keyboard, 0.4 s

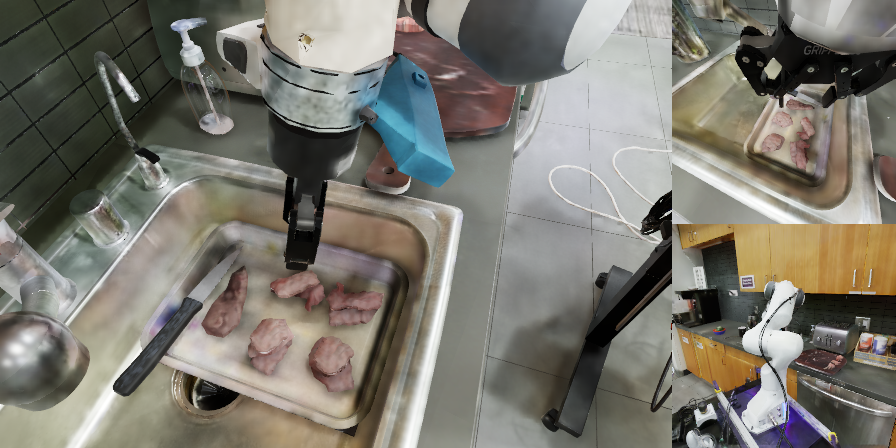R -63 352 270, -22 97 -3, 0 3 100, 69. Camera 422, -5 78 63, 100 7 0

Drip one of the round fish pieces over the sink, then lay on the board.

> a13 f26 s15 q3 x1
